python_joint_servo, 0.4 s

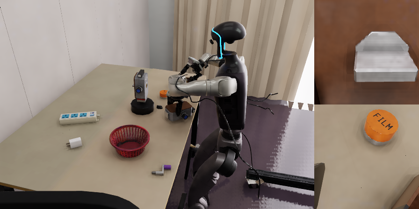R joints 2 -57 -21 -3 23 13 70, 270 -237 107, 54 63 -55, 82 -56 17, 82. L joints -90 35 -86 -12 -5 39 -72, 247 34 43, -2 1 -100, -74 67 2, 74. Camera -97 1120 756, 32 -80 -51, -93 -37 0
right.servo_j([0.030, -1.001, -0.368, -0.054, 0.406, 0.235, 1.226])
right.gripper.move(0.082)
left.servo_j([-1.579, 0.609, -1.504, -0.214, -0.082, 0.688, -1.258])
left.gripper.move(0.074)

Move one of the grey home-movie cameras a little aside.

left.servo_j([-1.580, 0.609, -1.498, -0.213, -0.079, 0.684, -1.254])
left.gripper.move(0.033)
